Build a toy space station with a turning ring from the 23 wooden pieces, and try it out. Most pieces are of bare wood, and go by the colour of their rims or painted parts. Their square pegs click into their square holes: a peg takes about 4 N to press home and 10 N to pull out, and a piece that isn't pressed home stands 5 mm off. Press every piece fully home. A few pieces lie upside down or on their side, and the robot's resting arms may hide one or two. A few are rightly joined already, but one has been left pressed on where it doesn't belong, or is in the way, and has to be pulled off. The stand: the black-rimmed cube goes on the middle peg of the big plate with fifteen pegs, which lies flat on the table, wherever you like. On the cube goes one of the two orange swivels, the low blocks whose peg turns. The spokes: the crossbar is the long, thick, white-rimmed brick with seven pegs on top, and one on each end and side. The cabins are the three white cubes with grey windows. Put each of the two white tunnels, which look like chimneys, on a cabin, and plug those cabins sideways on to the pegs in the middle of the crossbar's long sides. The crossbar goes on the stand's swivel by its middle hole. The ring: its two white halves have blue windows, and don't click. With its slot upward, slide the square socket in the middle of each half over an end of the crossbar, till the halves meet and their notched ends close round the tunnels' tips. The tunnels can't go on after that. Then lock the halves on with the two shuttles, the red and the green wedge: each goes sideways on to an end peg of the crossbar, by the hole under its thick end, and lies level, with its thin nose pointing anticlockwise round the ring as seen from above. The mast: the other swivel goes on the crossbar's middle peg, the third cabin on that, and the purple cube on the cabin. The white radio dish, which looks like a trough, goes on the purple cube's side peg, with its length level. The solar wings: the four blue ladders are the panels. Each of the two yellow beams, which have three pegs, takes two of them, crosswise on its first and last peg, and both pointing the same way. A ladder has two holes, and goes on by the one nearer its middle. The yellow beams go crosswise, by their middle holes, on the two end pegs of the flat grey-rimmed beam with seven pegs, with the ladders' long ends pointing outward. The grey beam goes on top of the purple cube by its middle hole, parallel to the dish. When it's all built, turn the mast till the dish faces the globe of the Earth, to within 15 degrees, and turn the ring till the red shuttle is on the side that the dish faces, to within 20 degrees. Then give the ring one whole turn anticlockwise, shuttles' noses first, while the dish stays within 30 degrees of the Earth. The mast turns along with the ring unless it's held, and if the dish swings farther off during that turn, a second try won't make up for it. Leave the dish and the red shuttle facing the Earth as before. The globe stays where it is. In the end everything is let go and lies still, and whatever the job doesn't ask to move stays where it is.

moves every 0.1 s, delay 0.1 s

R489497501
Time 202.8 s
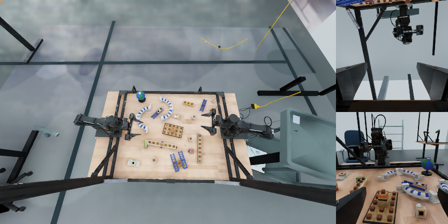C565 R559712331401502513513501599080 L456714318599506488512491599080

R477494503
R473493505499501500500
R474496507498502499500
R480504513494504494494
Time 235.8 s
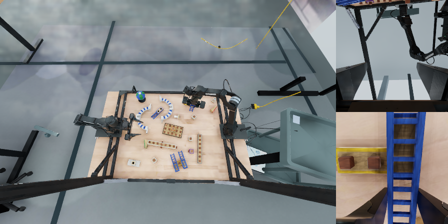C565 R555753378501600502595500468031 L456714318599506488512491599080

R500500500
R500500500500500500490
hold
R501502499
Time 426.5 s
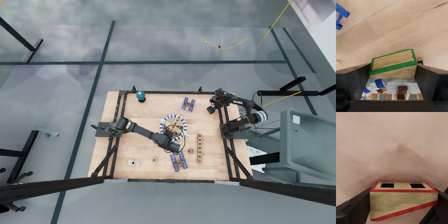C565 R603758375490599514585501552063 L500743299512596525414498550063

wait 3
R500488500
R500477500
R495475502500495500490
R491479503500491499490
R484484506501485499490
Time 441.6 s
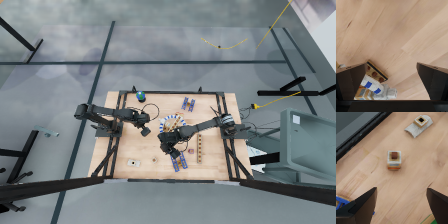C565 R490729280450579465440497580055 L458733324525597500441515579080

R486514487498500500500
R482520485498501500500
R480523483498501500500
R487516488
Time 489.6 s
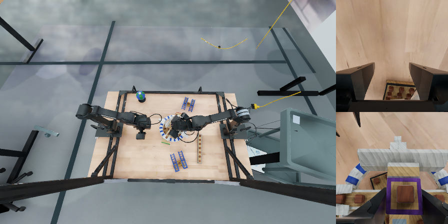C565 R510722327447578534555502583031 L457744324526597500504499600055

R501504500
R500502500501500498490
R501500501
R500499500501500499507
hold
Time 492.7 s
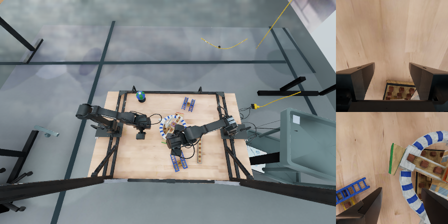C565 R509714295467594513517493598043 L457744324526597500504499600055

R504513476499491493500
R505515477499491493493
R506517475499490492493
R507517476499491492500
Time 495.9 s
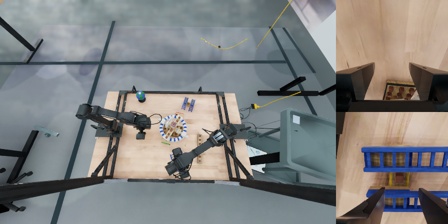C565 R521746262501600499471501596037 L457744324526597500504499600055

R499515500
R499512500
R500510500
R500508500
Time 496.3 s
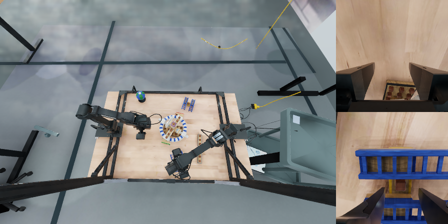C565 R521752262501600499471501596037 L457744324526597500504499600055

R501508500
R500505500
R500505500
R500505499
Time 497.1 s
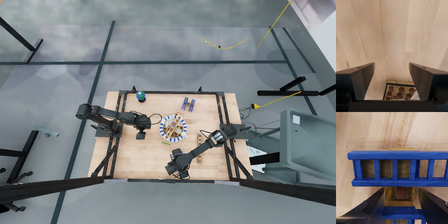C565 R521755262501600499471501596037 L458744324526597500504499600055

hold
R500500500500499500464
R500500500500499500464
R500500500500500500477
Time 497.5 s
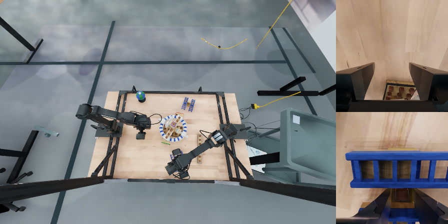C565 R521756262501600499471501596018 L458744324526597500504499600055

R500500500500500500488
R500500500500500500488
R500500500500500500488
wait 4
R500489500
R500477500
R504467506
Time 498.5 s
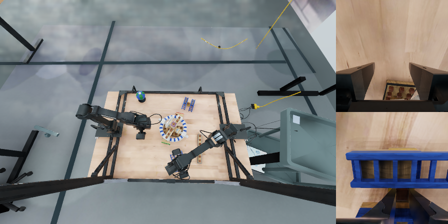C565 R521754262501600499471501596013 L458744324526597500504499600055

R508464512500501500490
R515463522500503500490
R520463529500505500490
R521471530500505500490
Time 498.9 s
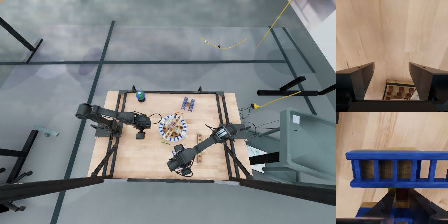C565 R526739268501600500473501596013 L458744324526597500504499600055

R519479529501505500490
R519483527500504500490
R520486527500505500490
R522489528500505500490
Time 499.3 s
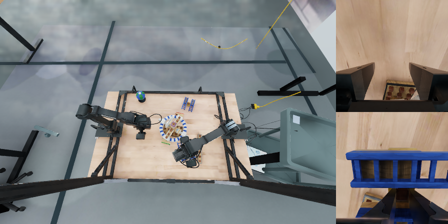C565 R533730279501600499480501598013 L458744324526597500504499600055

R522491528500506500490
R523495528500506500490
R524499528500506500490
R524501527501506500490
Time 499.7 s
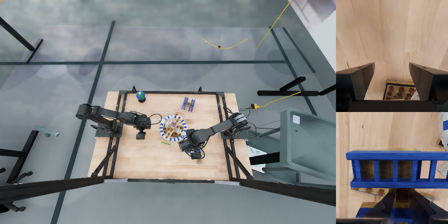C565 R543727291501600499488501599013 L458744324526597500504499600055

R524505526501506500490
R524510525500507500490
R524513525500507500490
R523516523500507500490
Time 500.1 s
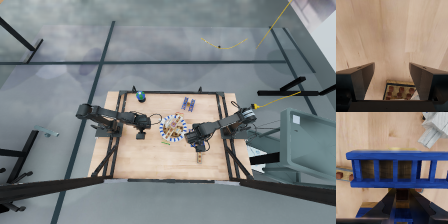C565 R553729301501600500497500600013 L458744324526597500504499600055

R522520521500506500490
R519519518500506500490
R512513512500504500490
R508513508500503500490
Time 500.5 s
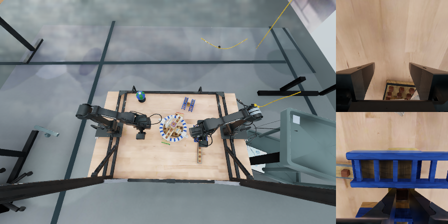C565 R561736309501600500505500600013 L458744324526597500504499600055

R506514507500503500490
R506514507500503500490
R504511505
R504509504500502500490
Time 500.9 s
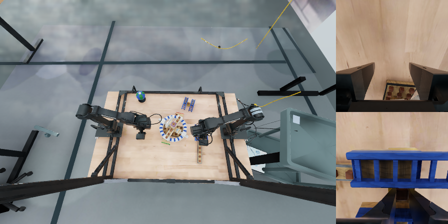C565 R564741312501600499509500600013 L458744324526597500504499600055

R502507504
R502505503
R502504502500501500490
R502504502
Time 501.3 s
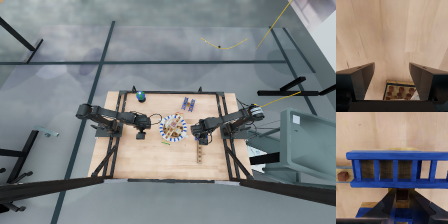C565 R565744313501600499511500599013 L458744324526597500504499600055

R501504502500501500490
R501504502
R501503502500501500490
R501502501
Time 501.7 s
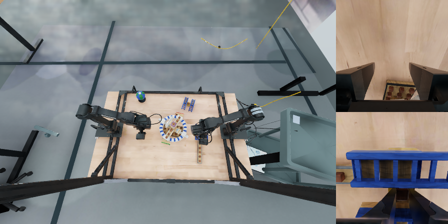C565 R565745314501600499512500599013 L458744324526597500504499600055

hold
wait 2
R500502500
R501504500
R501505500500500499490
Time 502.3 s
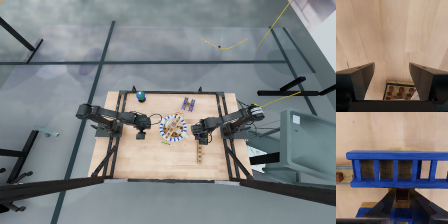C565 R566746314501600499513500599013 L458744324526597500504499600055

R501505500
R501506501
R500503500
R500503500
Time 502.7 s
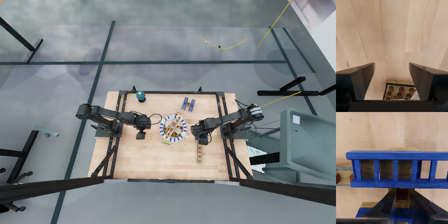C565 R566748314502600499513500599013 L458744324526597500504499600055

R500504500
R500504500
R500503500
R500504500
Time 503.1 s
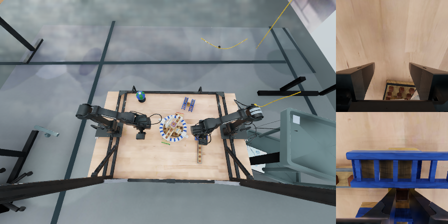C565 R566749314502600499513500599013 L458744324526597500504499600055

R500504500
R501504500
R500504500
R501504500
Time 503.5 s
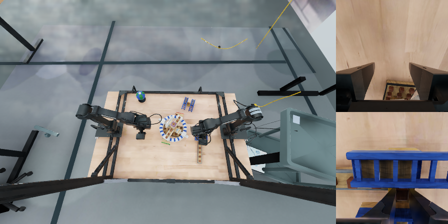C565 R566751314502600499513501599013 L458744324526597500504499600055

R501504500500500499490
R501505501
R501504501
R501504500
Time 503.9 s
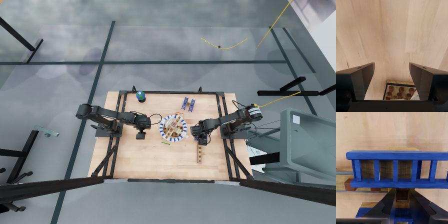C565 R566752314502600499513501599013 L458744324526597500504499600055

R500500500
R500500500
hold
hold
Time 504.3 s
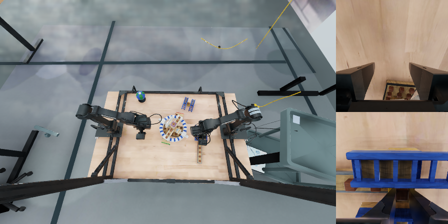C565 R566752314503600499513501599013 L458744324526597500504499600055

hold
R499499500500500501490
R499498501
R500499500500500501507
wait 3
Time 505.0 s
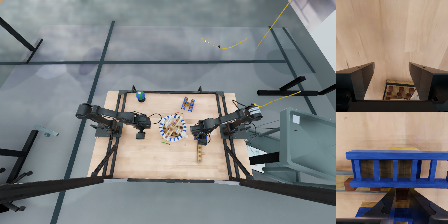C565 R566752314502600499513501599013 L458744324526597500504499600055

hold
R500500500500500500524
R500500500500500500524
R500500500500500500516
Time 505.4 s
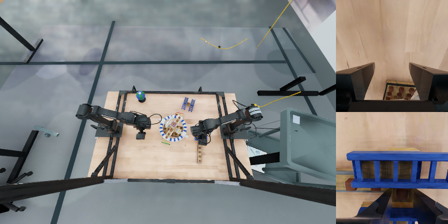C565 R566752314502600499513501599028 L458744324526597500504499600055

hold
hold
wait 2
R500489500
R500479500
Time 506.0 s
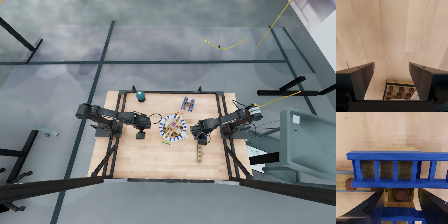C565 R566751314501600499513501599036 L458744324526597500504499600055

R500474500
R502474500
R490483511500501500500
R479491522500503500500
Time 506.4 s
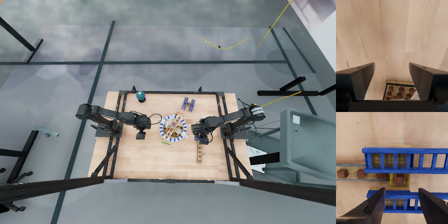C565 R565742314502600499513501599036 L458744324526597500504499600055

R477497524500503500500
R479498524500503500500
R480498528500503500500
R481498527
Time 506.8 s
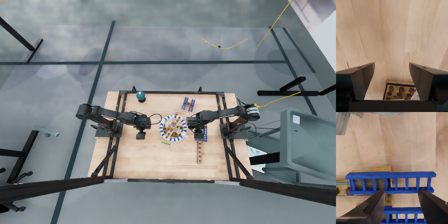C565 R557740324501600499517501598036 L458744324526597500504499600055

R484499528500503500500
R485500531500503500500
R486500530500503501500
R488501531500502501500
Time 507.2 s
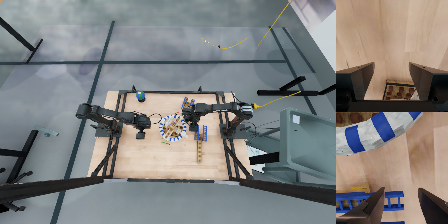C565 R550739336500600499521501598036 L458744324526597500504499600055

R489502533500503500500
R490501532
R492501532501502500500
R494503534501502500500
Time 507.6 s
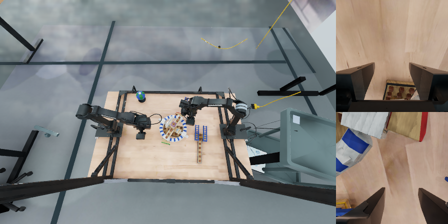C565 R546740349500600499525501597036 L458744324526597500504499600055

R495503532500503500500
R497503533
R499503535500502500500
R500504533500503500500
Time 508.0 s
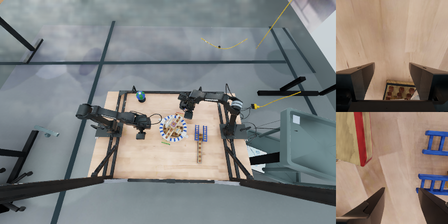C565 R545741362500600499528501596036 L458744324526597500504499600055

R502505532
R503505532501502500500
R504505531
R502503519
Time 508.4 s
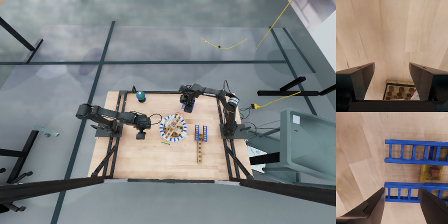C565 R546743376499600499531501595036 L458744324526597500504499600055

R503502515500502500500
R503503514
R504503515
R502503512
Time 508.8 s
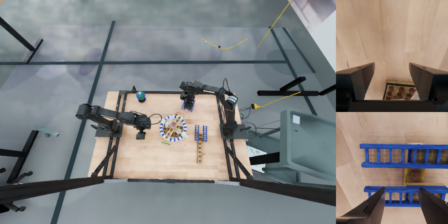C565 R547744382499600500533500594036 L458744324526597500504499600055

R502502509
R502502507500501500500
R502502506
R501502505
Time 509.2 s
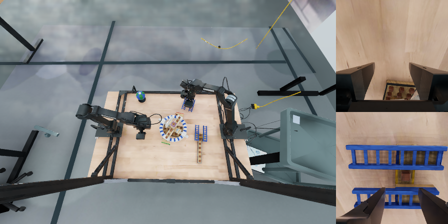C565 R548744386499600500534500594036 L458744324526597500504499600055

R501502505
R501501504
R501501505
R501502503
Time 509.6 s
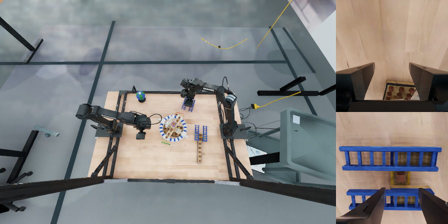C565 R548745388499600500534500594036 L458744324526597500504499600055

R501502501
hold
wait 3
R500509500
R499515500
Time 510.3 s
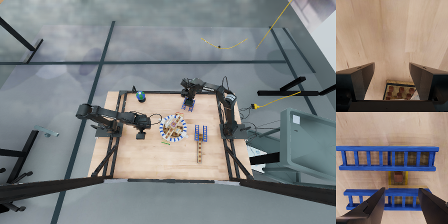C565 R549745388499600500534500594036 L458744324526597500504499600055

R499515500
R499512500
R499511500
R500510500
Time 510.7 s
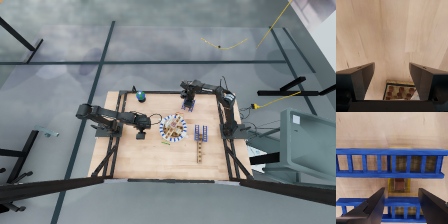C565 R548751388499600500534501594036 L458744324526597500504499600055

R500508500
R500505500
R500505500
R500506500
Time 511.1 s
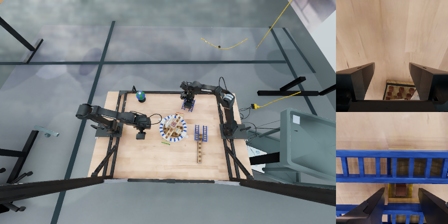C565 R548753388499600500534501594036 L458744324526597500504499600055

R500505500
R500504500
R500504500
R500503500
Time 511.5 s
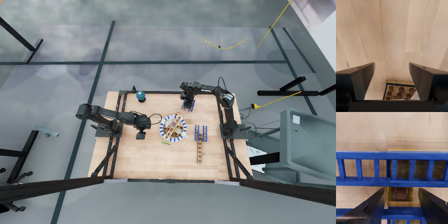C565 R548755388499600500534501594036 L458744324526597500504499600055

hold
R500501500500501500464
R500500500500501500464
R500500500500500500477
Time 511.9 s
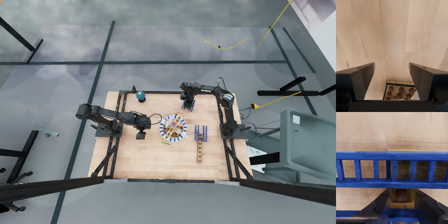C565 R548756388499600500534501594018 L458744324526597500504499600055

R501500500500500500488
R501500500500500500488
R499500500500500500488
hold
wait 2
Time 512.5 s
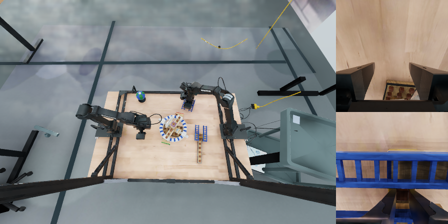C565 R548756388499600500534501594013 L458744324526597500504499600055

hold
R501489499
R501477499
R498466495
R496464489
R492461478
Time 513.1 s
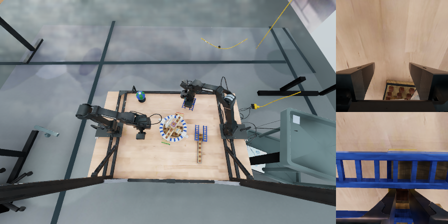C565 R548746387499600500534501594013 L458744324526597500504499600055

R491460469500499500490
R490462462500498501490
R491465459500498501490
R493473462500498500490
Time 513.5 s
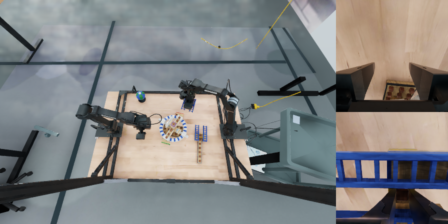C565 R544731375499600500532500595013 L458744324526597500504499600055

R494479465
R495483469
R496484468500499500490
R497485466500498500490
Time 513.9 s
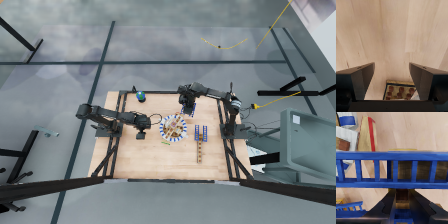C565 R541723361499600500531501595013 L458744324526597500504499600055

R498486466
R498488466500498501490
R500490465
R500491465499498500490
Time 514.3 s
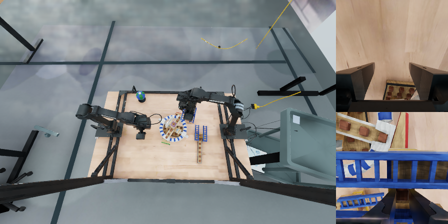C565 R540717347499600500528500596013 L458744324526597500504499600055

R501492465
R502494464500498500490
R503495464
R504497464500498500490
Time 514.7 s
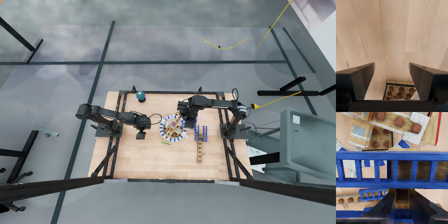C565 R540714332499600500526501597013 L458744324526597500504499600055

R504499463
R505500464499498500490
R505502464
R506504464499498500490
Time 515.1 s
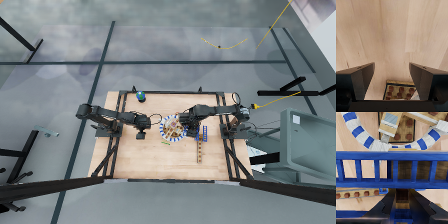C565 R542714318499600500523501597013 L458744324526597500504499600055

R507505464
R507507465500498500490
R508508465
R508509466500498500490
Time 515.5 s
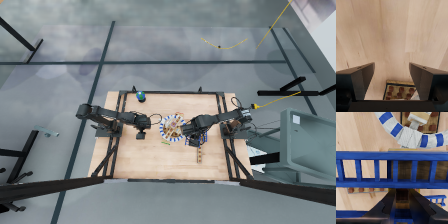C565 R544716303499600499521501598013 L458744324526597500504499600055

R509512468
R510515468500498500490
R510515468
R511517469499498500490
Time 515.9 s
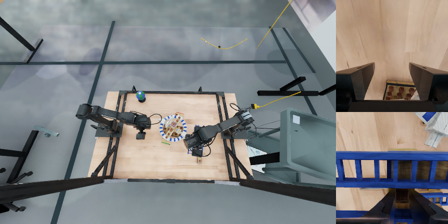C565 R548721290499600499518501598013 L458744324526597500504499600055

R511519471
R511520472500499500490
R511522474500498500490
R512524475
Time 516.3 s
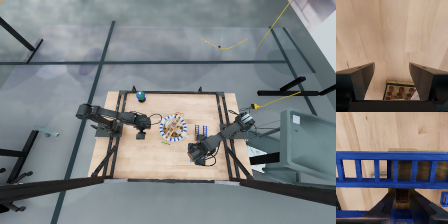C565 R553729279498600499516501599013 L457744324526597500504499600055

R511523478
R507515485
R505513490500499499490
R504514492
